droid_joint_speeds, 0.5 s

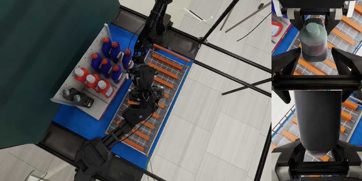R joints 1 -8 20 39 37 -54, -86 -16 254, -39 68 -62, 86 52 2, 41. L joints -23 15 -36 22 96 -49, -109 12 338, 25 -36 -90, -85 -52 -3, 59. Camera -139 164 1029, 9 -19 -98, -90 -44 0

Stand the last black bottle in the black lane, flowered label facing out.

[0.00, 0.00, 0.00, 0.00, 0.00, 0.00, 1.00, 0.02, 0.01, 0.03, 0.00, -0.04, 0.00, 0.04]
